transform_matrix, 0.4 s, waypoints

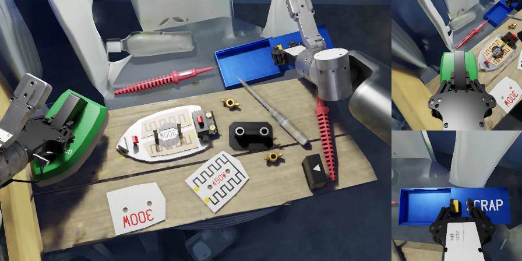R 626 -248 44, 64 4 -77, 6 -100 -1, 30. L 502 230 191, 54 -46 -71, -65 -76 0, 22. Camera 124 68 1119, 32 -7 -95, -22 -97 0
right matrix: 0.766 0.056 0.641 0.626 0.037 -0.998 0.042 -0.248 0.642 -0.008 -0.767 0.044; gripper: 0.030
left matrix: 0.541 -0.649 0.535 0.502 -0.459 -0.761 -0.459 0.230 0.705 0.003 -0.709 0.191; gripper: 0.022

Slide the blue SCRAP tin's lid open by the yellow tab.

right matrix: 0.770 0.138 0.623 0.618 0.121 -0.990 0.070 -0.229 0.626 0.021 -0.779 0.071; gripper: 0.042
left matrix: 0.541 -0.649 0.535 0.502 -0.459 -0.760 -0.460 0.230 0.705 0.003 -0.709 0.191; gripper: 0.000
